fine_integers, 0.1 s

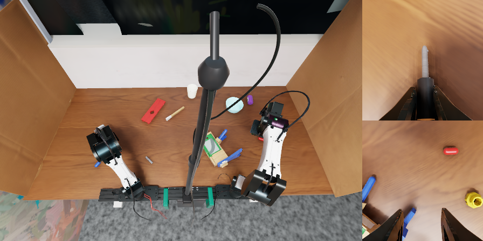R 245 -363 221, 37 -17 -91, -42 -91 0, 32. L 343 492 13, 62 50 -60, 63 -78 0, 13. Camera -184 42 995, 55 -2 -84, -2 -100 1
24496,-36306,22064,29198,-6418,6294,3174,34335,49207,1298,-24203,-8614,-12160,1317

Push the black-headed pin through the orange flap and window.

24861,-35959,21727,29156,-5332,5951,0,34348,49151,2376,-24210,-8716,-12260,0
